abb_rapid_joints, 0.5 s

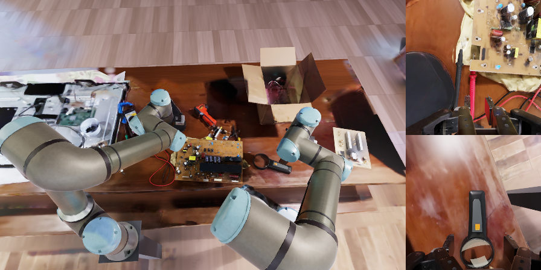R joints 52 -113 138 -116 -90 -104, 310 -406 136, 0 -1 -100, -92 39 0, 69. L joints 51 -77 116 -130 -90 -125, 474 123 77, 0 1 -100, -100 5 0, 23. Camera -117 -25 1084, 50 -2 -86, -5 -100 -1
T_ROB_R: MoveAbsJ [51.9,-112.9,138.2,-116.3,-90.4,-104.4], vmax, fine, tool0;
T_ROB_R: g_MoveTo 69.5;
T_ROB_L: MoveAbsJ [51.2,-76.9,116.0,-129.6,-89.7,-125.5], vmax, fine, tool0;
T_ROB_L: g_MoveTo 23.4;

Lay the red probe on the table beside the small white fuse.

T_ROB_R: g_MoveTo 69.8;
T_ROB_L: MoveAbsJ [52.2,-71.5,118.3,-137.6,-90.1,-123.4], vmax, fine, tool0;
T_ROB_L: g_MoveTo 22.7;
